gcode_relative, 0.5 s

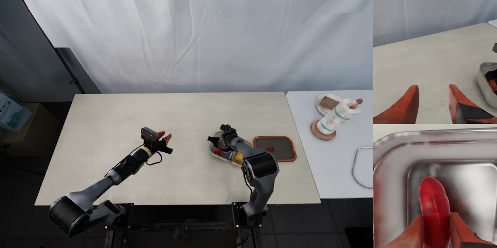R 343 -208 28, 23 3 -97, -39 -91 -12, 26. L 321 73 220, 76 -54 -36, -54 -84 11, 31. Camera -89 -26 1020, 50 0 -86, -1 -100 -1

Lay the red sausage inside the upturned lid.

T1 G91 G1 X-5.7 Y-49.3 Z70.1 A-2.3 B-2.9 C7.8 S12.3
T2 G91 G1 X0.7 Y0.9 Z0.1 A0.1 B-0.1 C0.2 S31.8
